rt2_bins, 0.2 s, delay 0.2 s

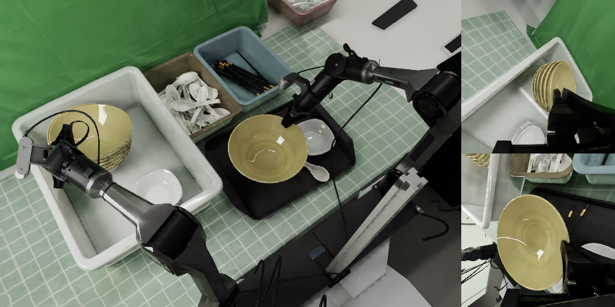R 302 -130 129, 12 56 -82, 34 -80 -50, 3. L 473 441 247, 66 8 -75, 63 -60 49, 12. Camera -155 372 1073, 42 -28 -86, -56 -83 0

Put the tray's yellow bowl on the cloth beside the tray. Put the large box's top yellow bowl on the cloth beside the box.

0 128 128 128 128 128 128 255 125 118 125 134 136 138 137
